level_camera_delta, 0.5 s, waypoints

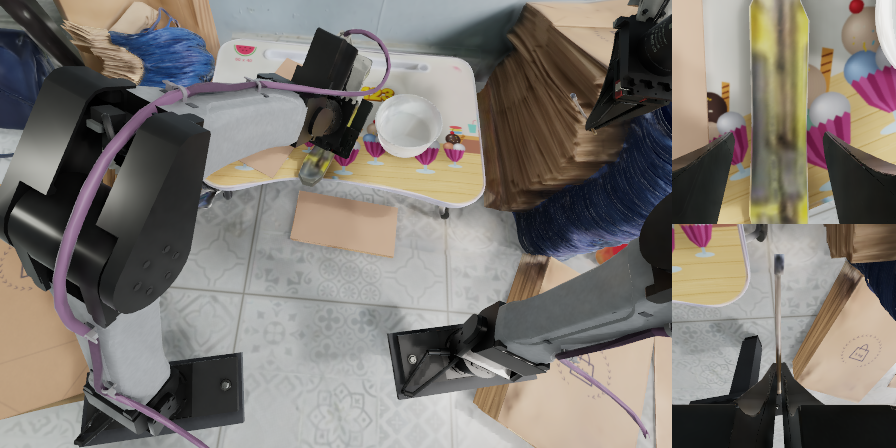R 376 359 282, 3 98 20, 99 0 -13, 3. L 19 546 362, 28 80 53, 88 0 -47, 68. Camera 571, 5 95 32, 100 -5 0

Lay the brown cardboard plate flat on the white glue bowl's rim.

R500500500500500500497 L493450501510500495476
